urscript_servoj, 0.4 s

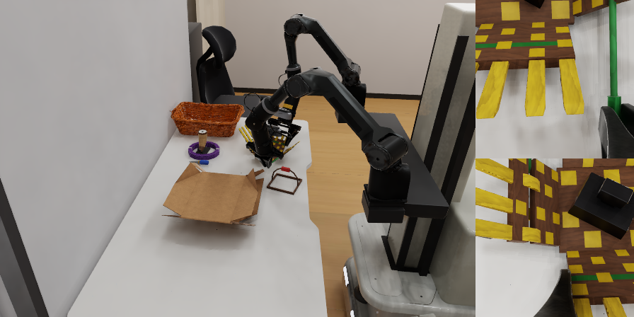R joints -12 134 -31 -60 -38 -18, 262 -251 37, 27 46 -85, 86 -50 0, 72. L joints -40 146 -97 -27 43 97, 299 -55 40, -17 -30 -94, -86 50 0, 8. Camera 276 1183 758, 9 -87 -49, -99 -11 0
servoj([-0.2123, 2.3304, -0.5434, -1.0464, -0.6553, -0.3126]) # right
rq_move(71) # right
servoj([-0.7010, 2.5536, -1.6922, -0.4789, 0.7584, 1.6956]) # left
rq_move(235) # left

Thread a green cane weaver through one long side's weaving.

rq_move(175) # right
servoj([-0.7617, 2.5758, -1.7483, -0.4583, 0.7731, 1.6120]) # left
rq_move(255) # left
